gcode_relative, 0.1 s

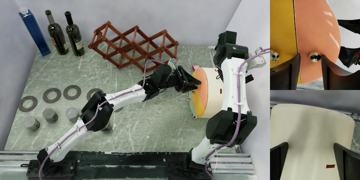R 326 -458 269, 13 -71 -70, -99 -15 -3, 81. L 343 -334 203, 28 -96 -9, 4 -9 100, 36. Camera -150 -23 944, 52 -3 -85, 0 -100 4

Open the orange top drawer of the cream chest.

T1 G91 G1 X-0.1 Y-0.3 Z0.2 A0.0 B0.0 C0.0 S80.0
T2 G91 G1 X0.4 Y-0.9 Z0.0 A0.0 B0.0 C0.0 S36.0
